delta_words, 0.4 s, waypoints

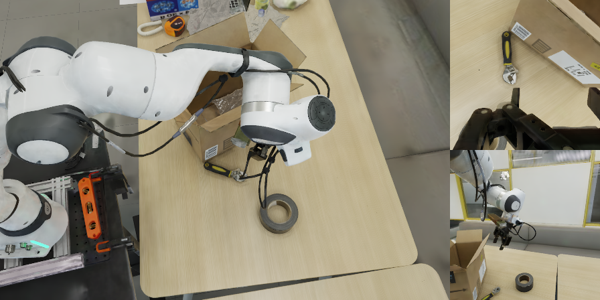R 100 880 486, -27 90 34, 41 -22 89, 73. Camera 1206, 1 89 45, 100 -1 0

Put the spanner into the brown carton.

R left 31 down 164 near 33 tipaway 2 cw 13 tipleft 12 close 1
